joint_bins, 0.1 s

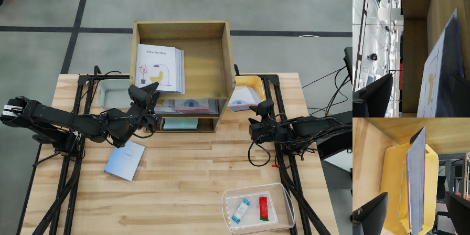R joints 8 35 19 -39 53 -32, 116 -295 135, 74 46 -49, 50 11 86, 56. L joints -10 82 62 18 -66 89, 90 78 372, 83 -56 0, -1 0 -100, 55. Camera -304 10 1029, 41 1 -91, 0 -100 -1

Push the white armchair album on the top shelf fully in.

128 128 128 128 128 128 177 125 125 131 122 125 127 236
